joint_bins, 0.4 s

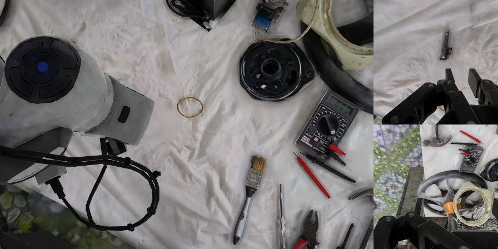R joints -2 -62 -8 -161 -4 126 -8, 345 -333 386, 44 0 -90, -1 100 0, 88. L joints -24 -16 0 -165 3 153 13, 335 138 124, 6 -1 -100, 64 77 3, 26. Camera 250 -46 886, 18 9 -98, 46 -89 0

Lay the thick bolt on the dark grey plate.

128 128 128 128 128 128 128 255 126 145 126 134 126 133 135 75
